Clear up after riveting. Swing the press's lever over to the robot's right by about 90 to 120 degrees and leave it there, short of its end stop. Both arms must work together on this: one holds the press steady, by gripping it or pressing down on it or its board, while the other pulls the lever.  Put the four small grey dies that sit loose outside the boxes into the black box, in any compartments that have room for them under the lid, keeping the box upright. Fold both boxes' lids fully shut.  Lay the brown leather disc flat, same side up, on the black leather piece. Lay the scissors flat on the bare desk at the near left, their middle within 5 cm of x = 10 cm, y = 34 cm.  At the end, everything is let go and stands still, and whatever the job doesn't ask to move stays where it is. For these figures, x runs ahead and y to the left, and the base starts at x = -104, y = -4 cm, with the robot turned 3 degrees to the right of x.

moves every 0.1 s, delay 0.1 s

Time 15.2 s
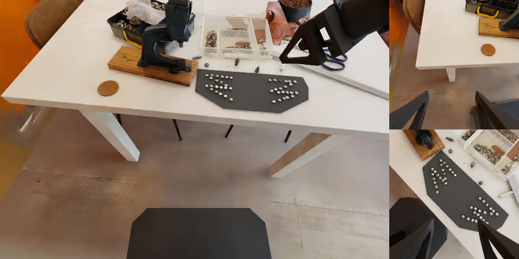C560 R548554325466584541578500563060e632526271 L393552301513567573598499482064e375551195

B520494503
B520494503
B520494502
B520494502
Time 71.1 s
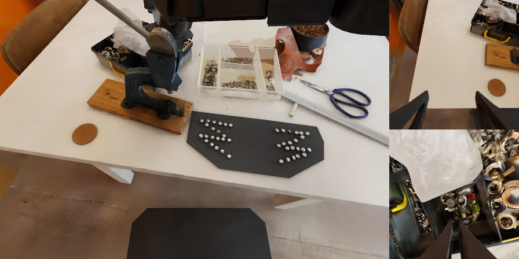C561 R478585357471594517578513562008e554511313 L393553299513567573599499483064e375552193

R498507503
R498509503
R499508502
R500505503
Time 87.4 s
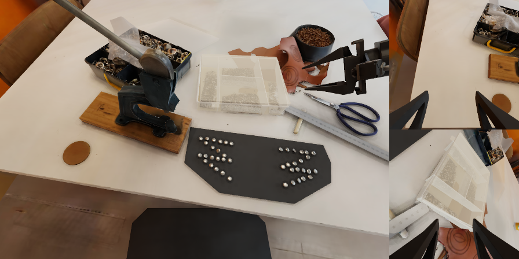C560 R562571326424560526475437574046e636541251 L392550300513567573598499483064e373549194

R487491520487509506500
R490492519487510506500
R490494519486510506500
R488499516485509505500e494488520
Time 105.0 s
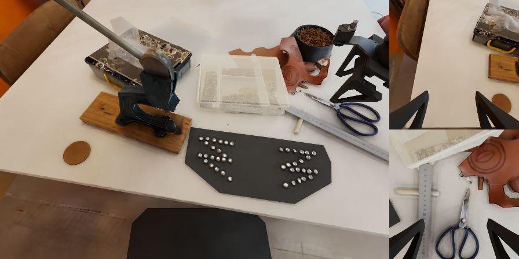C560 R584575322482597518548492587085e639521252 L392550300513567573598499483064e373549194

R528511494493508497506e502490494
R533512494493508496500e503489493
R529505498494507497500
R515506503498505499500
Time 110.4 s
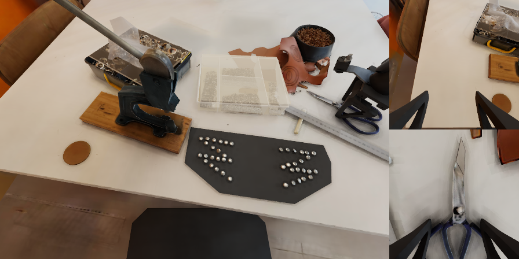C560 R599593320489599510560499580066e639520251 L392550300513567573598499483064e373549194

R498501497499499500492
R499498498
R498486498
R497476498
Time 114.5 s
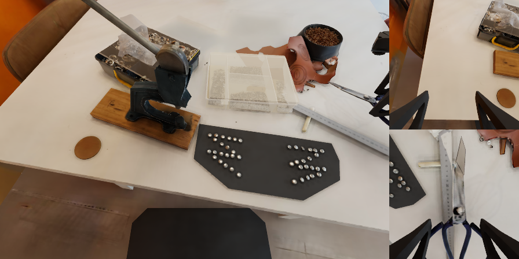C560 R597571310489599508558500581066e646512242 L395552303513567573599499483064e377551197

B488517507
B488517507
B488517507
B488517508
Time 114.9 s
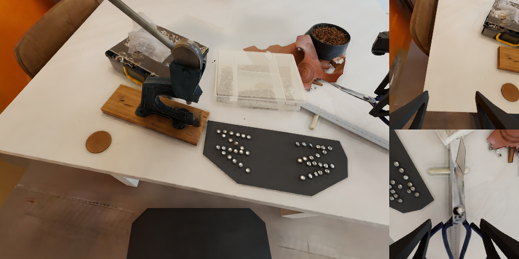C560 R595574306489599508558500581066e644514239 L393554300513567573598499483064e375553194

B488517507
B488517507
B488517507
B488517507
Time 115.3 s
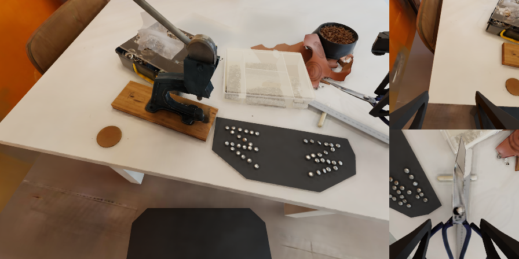C560 R595572307489599508558500581066e645512239 L393552300513567573599499483064e375552194

B487517507
B487517507
B487517507
B488517507
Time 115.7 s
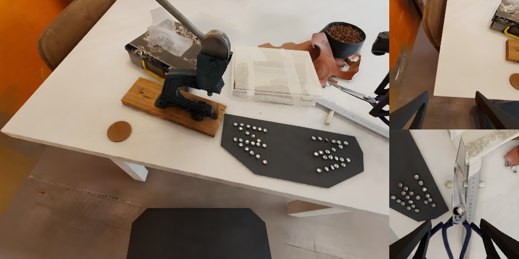C560 R596572308489599508558500581066e646512241 L394552302513567573599499483064e376552196

B488517507
B488517507
B488517507
B488517507
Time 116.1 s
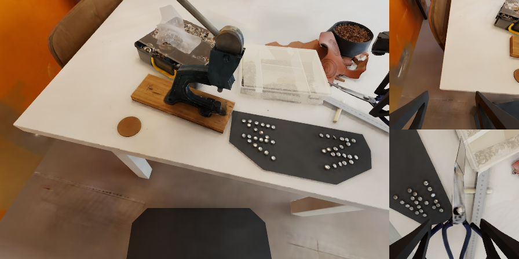C559 R594573308489599508559500581066e643513240 L392553303514567573598499482064e374552197

B488517507
B488517507
B488517507
B488517507
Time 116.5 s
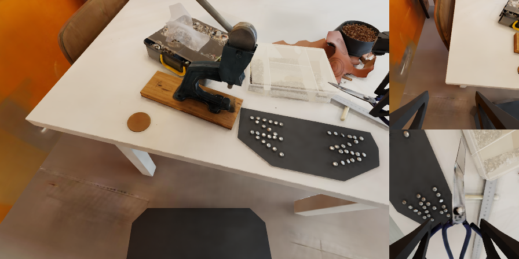C560 R595573307489599508558500582066e644513239 L393553299513567573599499483064e375552193

B488517507
B488517507
B488517507
B488517507
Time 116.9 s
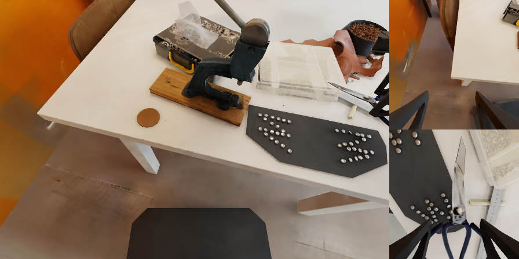C560 R592570309489599508557500582066e642510242 L390550300512567573599499484064e374549194

B488517507
B488517507
B488517507
B488517507
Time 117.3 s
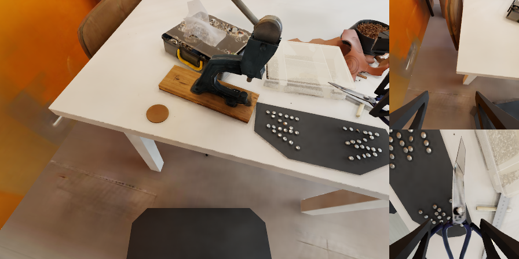C560 R598572306489599508559500581066e647512238 L396552301514567573598499482064e378551194

B488517507
B488517507
B488517507
B488517507
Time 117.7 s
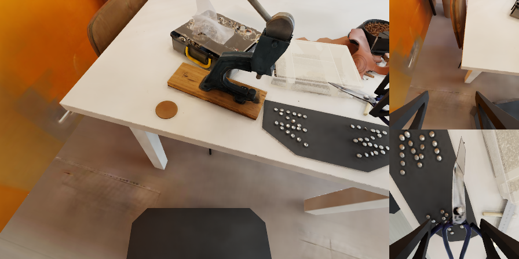C560 R596569312489599508557500582066e647509245 L395549302512567573599499484064e378549196

B488517508
B488517508
B488517507
B488517507
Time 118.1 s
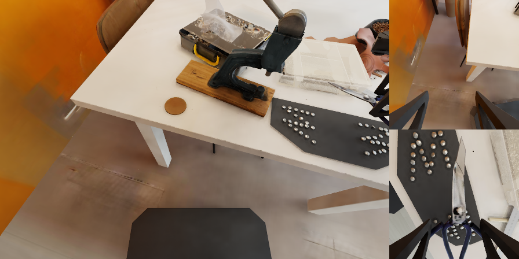C560 R591572309489599508558500582066e641512242 L389552302513567573599499483064e372551196

B488517507
B488517507
B488517507
B488517507
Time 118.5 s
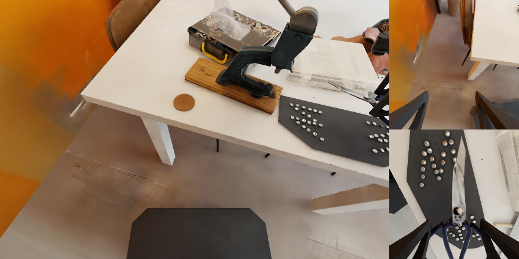C560 R595573306489599508558500581066e645513238 L393553299513567573598499483064e375553193

B488518507
B488518507
B488518507
B488517507
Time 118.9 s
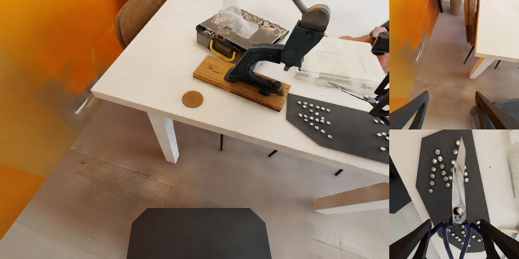C561 R596571308489599508557500582066e646511241 L394552298512567573599499484064e378551191

B488517507
B488517507
B488517507
B488517507
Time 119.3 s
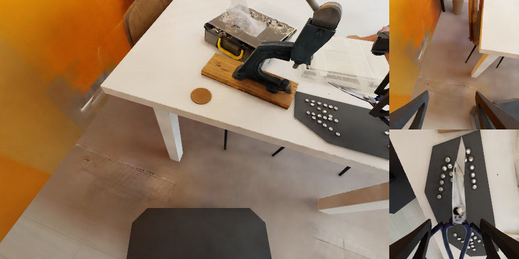C560 R595574308489599508557500582066e645514241 L393554300513567573599499484064e376553193

B488517507
B488517507
B488517507
B488517507
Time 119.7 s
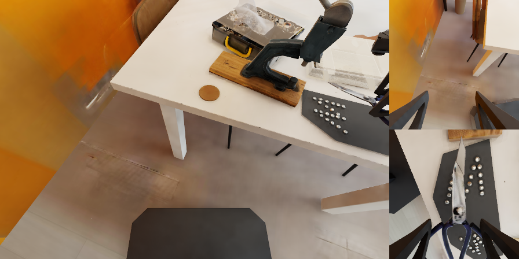C560 R592575306489599508558500582066e642515239 L390555298513567573599499483064e373555192

B488517507
B488517507
B488517507
B488517507
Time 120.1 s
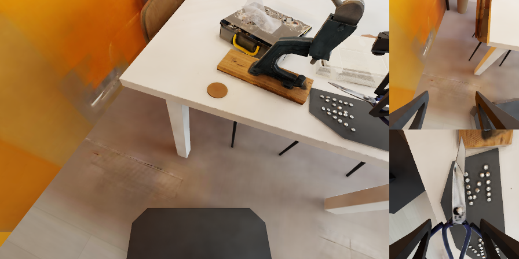C560 R593577308489599508557500582066e643518240 L391558299513567573599499484064e374557193

B488518507
B491513505
B494509503
B497505502
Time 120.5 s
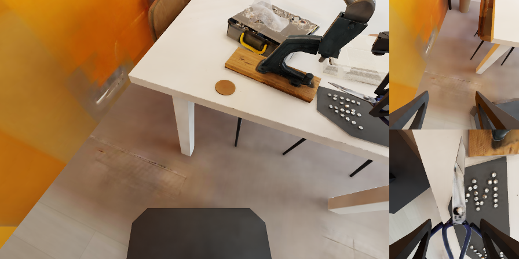C560 R595572307489599508558500581066e645512240 L393552301513567573598499483064e375551195

hold
hold
hold
R492501504
R485502506
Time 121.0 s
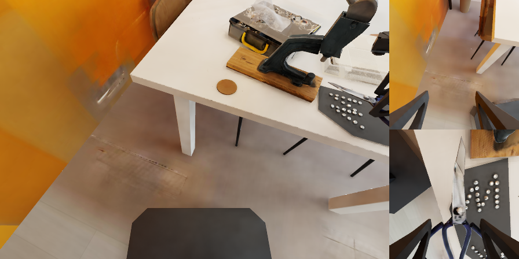C560 R594570309489599508558500582066e644510243 L392550299512567573599499484064e375549192

R473502510
R465503512
R461503513501498500490
R461503512
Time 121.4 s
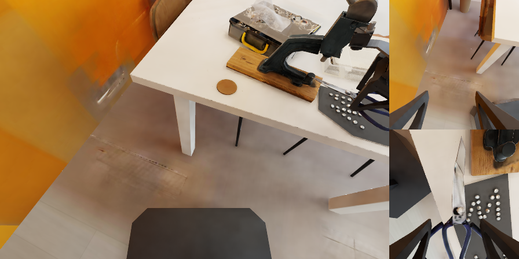C560 R584571313488599508559501580066e642512251 L392550299512567573599499484064e375549192

R463503512
R463503512e484497537
R463502513501499500490e482494537
R465499514
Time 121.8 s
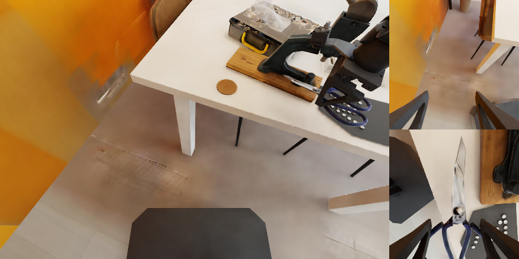C560 R570574318488599507560501580066e636515265 L392550299512567573599499484064e375549192

R463500514
R463501514
R465501516501500499490e474493535
R467501518e472489534
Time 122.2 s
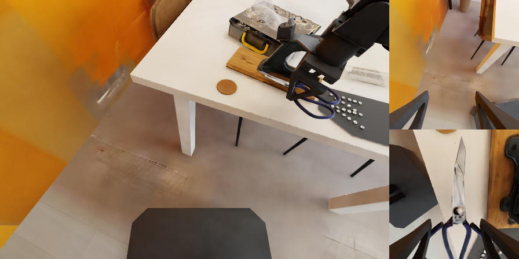C560 R555574322487599507559502580066e628515278 L392550299512567573599499484064e375549192

R469500520
R467501519
R467502520
R468501521500501500490e468490528
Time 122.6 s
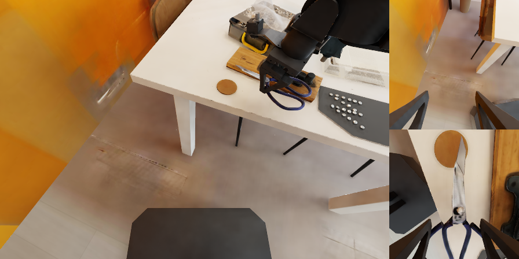C560 R541575329489599509559500580066e617513291 L392550299512567573599499484064e375549192

R469502522e466487526
R472499526502502498490
R471500527
R470501526
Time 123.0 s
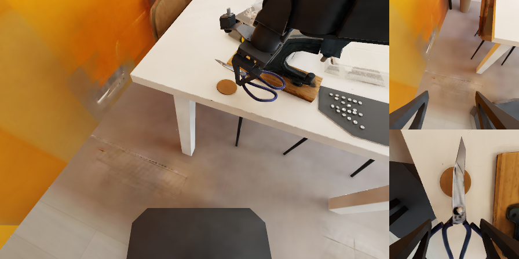C560 R529577336489599508560500580066e604511301 L392550299512567573599499484064e375549192

R471501526e465492519
R472501527e464491517
R475500530502502498490
R473499531501503500490
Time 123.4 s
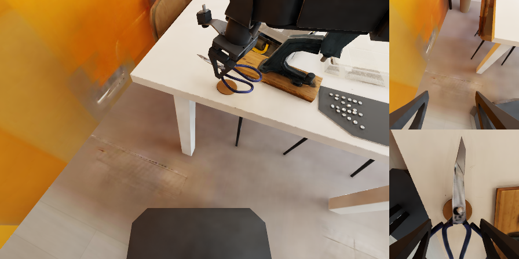C560 R517579344489599508561500580066e590511308 L392550299512567573599499484064e375549192

R472499529
R472500530501503500490
R473500530501503500490e461495510
R472500529e459495509
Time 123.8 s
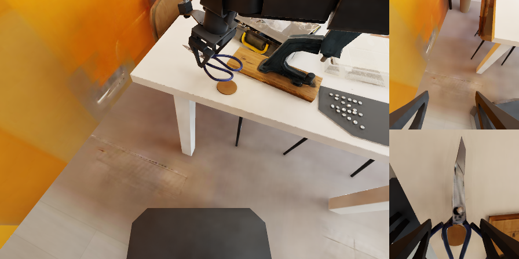C560 R505579354488599508562501579066e576511312 L392550299512567573599499484064e375549192

R476502530501503498490
R475498532502504500490
R474500531501503500490
R475501528501503500490
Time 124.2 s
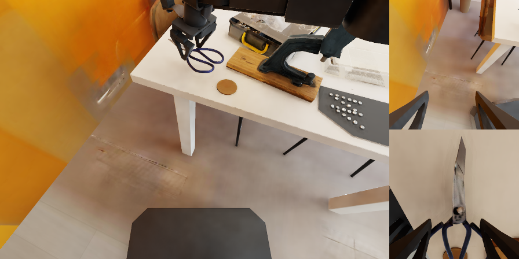C560 R494580364489599509562500579066e560511315 L392550299512567573599499484064e375549192

R485501519501504500490
R492509514500503500490
R494514512
R495517512500503500490
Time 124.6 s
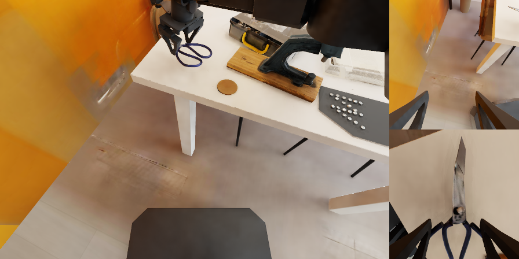C560 R487582370489599509563500578066e549513315 L392550299512567573599499484064e375549192

R492514507
R496508506
R501507506
R503508504
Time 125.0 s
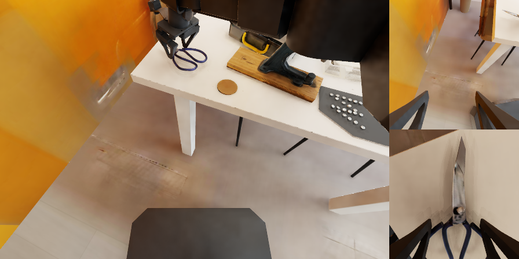C560 R484587372488599508564501577066e543517315 L392550299512567573599499484064e375549192

R502509502
R500507500
R499506501
R500506502
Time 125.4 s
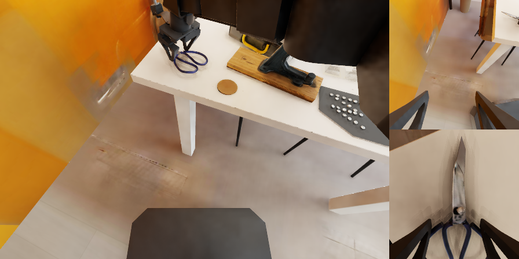C560 R484590373488599508564502576066e542518315 L392550299512567573599499484064e375549192

R501505502
R501504501
R500502502
R500502501
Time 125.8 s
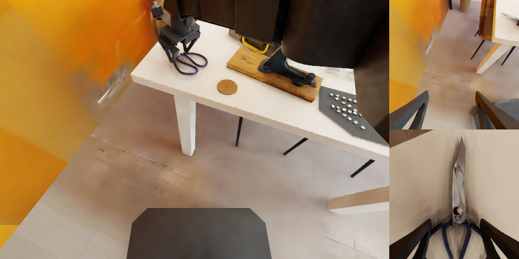C560 R484591373488599508565502576066e542519314 L392550299512567573599499484064e375549192

R500502501
R500501501501500499516
R501501501501500499516
R500501501501500499512
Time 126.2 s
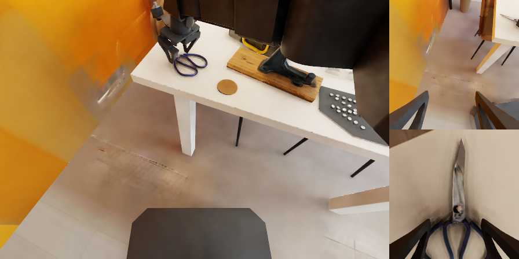C560 R484591373488599508565502576074e542519314 L392550299512567573599499484064e375549192

hold
hold
hold
hold
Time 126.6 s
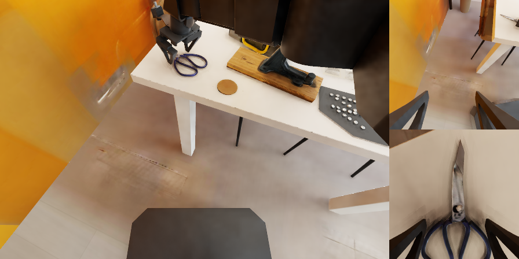C560 R484591373488599509565501576080e542519314 L392550299512567573599499484064e375549192

hold
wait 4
R501493499
R502486498
R503474497
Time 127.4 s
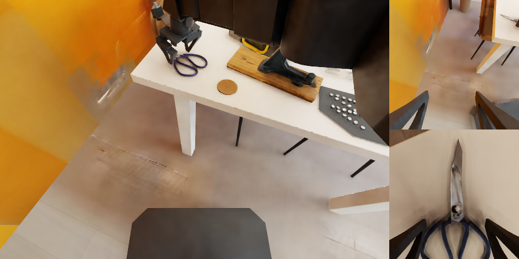C560 R484592372489599509565500576080e542518314 L392550299512567573599499484064e375549192

R505463498
R516468492500499500500
R523481482499499500500
R525493475497498499500
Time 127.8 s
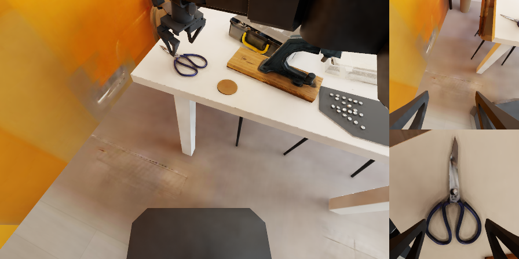C560 R489582371492599510566498575080e549513315 L392550299512567573599499484064e375549192

R525496472496497499500
R523497471497497499500
R525495472498497499500
R527494474498498499500e532483494
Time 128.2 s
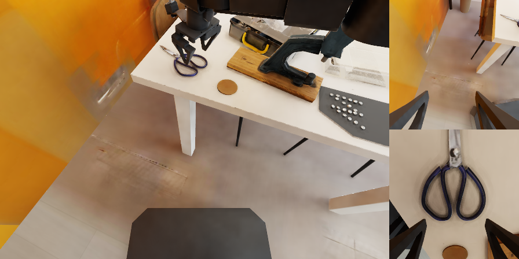C560 R499583361494600506565499576080e564511315 L392550299512567573599499484064e375549192

R527495473498498499500e530481493
R528494475499498497500
R527496473498498498500
R525497474497498499500
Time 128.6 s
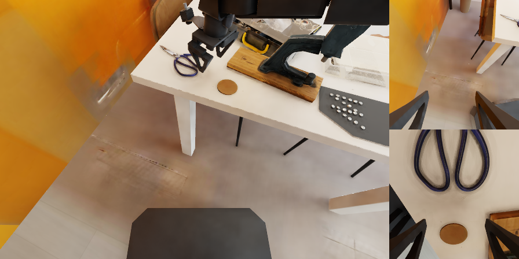C560 R510582352497600504564499576080e575507313 L392550299512567573599499484064e375549192

R522496478498499499500
R517495483e515485493
R512500487499499499500e508487496
R510503492
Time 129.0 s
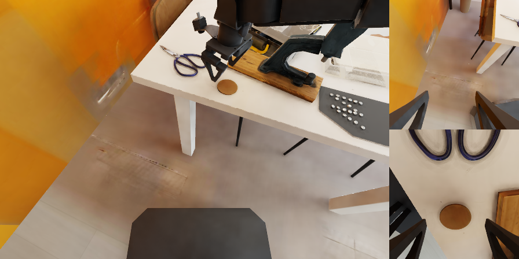C560 R518583345499600502564500577080e582504310 L392550299512567573599499484064e375549192

R507506494
R507506494
R505504495
R505505495
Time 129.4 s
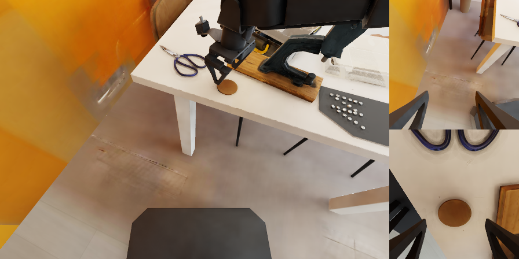C560 R520584344499600502564499577080e583503310 L392550299512567573599499484064e375549192

R505506494e501497499
R507507494e502497499
R506503495
R503498497499500500500
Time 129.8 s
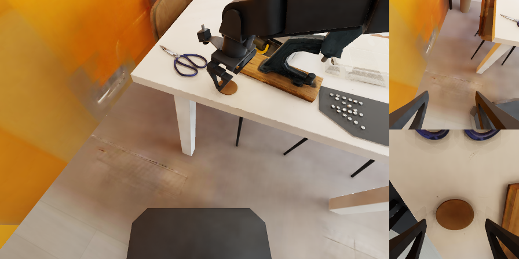C560 R521588342500600502563499577080e583504310 L392550299512567573599499484064e375549192

R503499497
R502499498
R502498498
R502498498
R502498498
R502498498
R502498498
R502498498
R502498498
R501498499
hold
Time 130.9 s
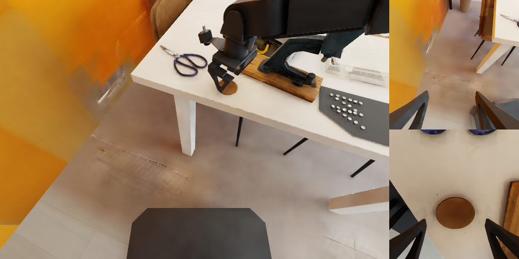C560 R522588342500600501563499577080e584504310 L392550299512567573599499484064e375549192

R500498500
R500498500
R500498501
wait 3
R501503501
R502507501
R503510500
